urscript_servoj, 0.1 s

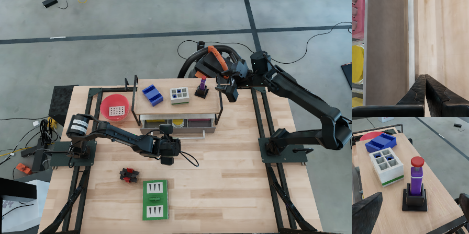R joints -50 65 60 -28 -21 -15, 230 -192 282, 35 79 -51, 91 -41 -1, 79. L joints -6 114 66 -15 -32 9, 45 23 49, 49 -43 -76, -84 0 -54, 0. Camera -291 -10 1029, 43 2 -90, -2 -100 -3
servoj([-0.8667, 1.1429, 1.0481, -0.4931, -0.3746, -0.2537]) # right
rq_move(3) # right
servoj([-0.1062, 1.9870, 1.1514, -0.2565, -0.5642, 0.1618]) # left
rq_move(255) # left

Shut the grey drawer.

rq_move(0) # right
servoj([-0.0727, 2.0037, 1.1264, -0.1768, -0.6457, 0.2523]) # left
